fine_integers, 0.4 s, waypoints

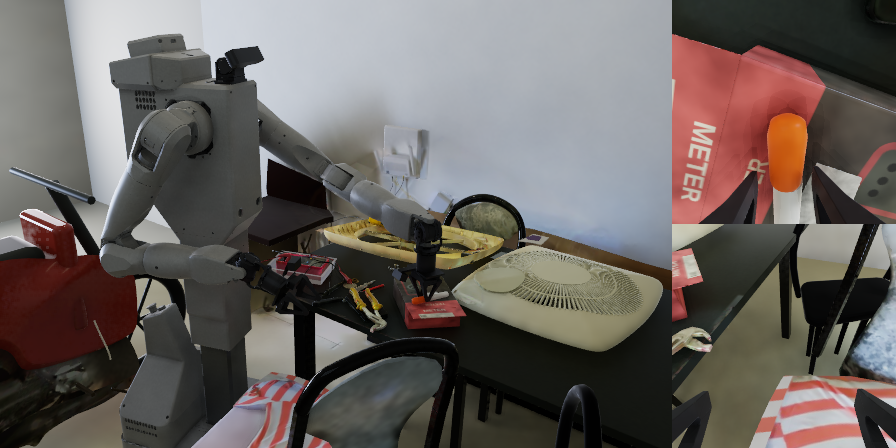R 438 -248 138, 92 -1 -39, -2 -100 -2, 89. L 707 3 88, 0 0 -100, -71 71 0, 33. Camera 978 -1608 907, -31 89 -34, 95 33 0
43772,-24775,13792,-26081,430,-17354,8886,70705,254,8757,12030,-29014,-77,3257

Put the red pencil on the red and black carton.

43961,-24710,13792,-26081,430,-17354,8885,67839,2441,12757,12094,-28995,-168,3358
